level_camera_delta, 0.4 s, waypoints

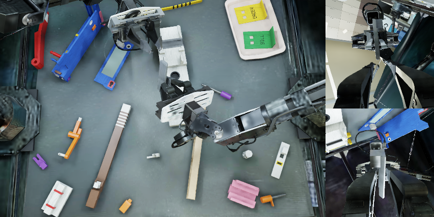R -3 711 250, -56 47 68, -82 -41 -39, 9. L -26 692 332, 47 2 -88, 81 40 43, 22. Camera 874, -1 97 24, 100 1 0

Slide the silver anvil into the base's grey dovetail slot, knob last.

R499498503502499500491 L499488499500500497501
